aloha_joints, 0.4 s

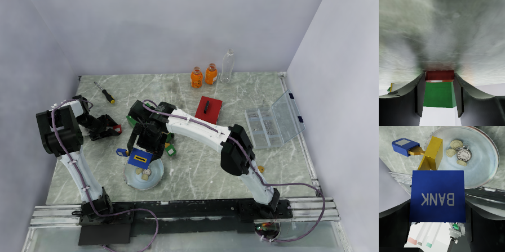R joints 60 127 121 -64 -14 75, 183 166 158, -4 40 -92, -22 -90 -38, 74. L joints 17 122 79 -48 21 -87, 386 330 10, 10 -35 -93, 97 26 1, 44. Camera -175 -1 952, 52 -2 -85, -3 -100 0
[0.296, 2.135, 1.372, -0.837, 0.364, -1.515, 0.49, 1.050, 2.217, 2.108, -1.117, -0.246, 1.313, 0.83]

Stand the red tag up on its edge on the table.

[0.294, 2.081, 1.417, -0.935, 0.356, -1.512, 0.00, 0.974, 2.065, 1.881, -1.046, -0.363, 0.889, 0.37]
